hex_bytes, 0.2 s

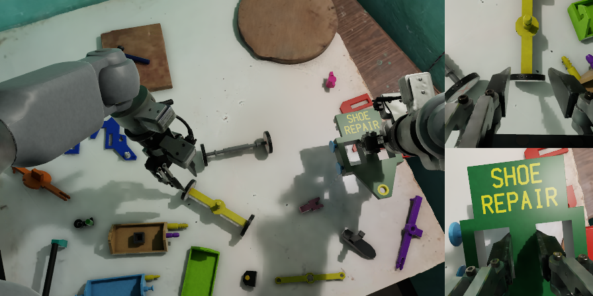R 298 794 289, -5 97 26, 98 0 20, 26. L -73 837 223, 38 86 -34, -52 -10 -85, 41. Camera 922, 0 94 33, 100 0 0

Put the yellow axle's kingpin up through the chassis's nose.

800800800800800800FFF80880A9067C080A7E2A2D
